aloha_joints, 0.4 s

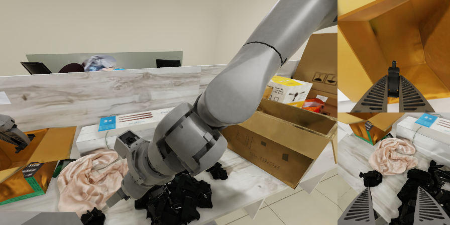R joints 43 -14 -120 -149 145 6 -46, 27 157 194, 33 47 -82, 83 -56 1, 118. L joints -64 76 165 -61 98 -55 30, 231 689 187, 39 4 -92, -14 99 -2, 26. Base. Camera -241 24 586, 89 1 -46, 1 -100 0
[-1.120, 1.328, 2.872, -1.062, 1.715, -0.952, 0.531, 0.22, 0.757, -0.246, -2.091, -2.592, 2.532, 0.110, -0.795, 0.98, 0.000, 0.000, 0.000]

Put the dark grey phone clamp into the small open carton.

[-0.920, 1.360, 2.738, -1.005, 1.758, -0.864, 0.556, 0.00, 0.727, -0.084, -2.065, -2.512, 2.546, 0.174, -0.789, 1.00, 0.000, 0.000, 0.000]
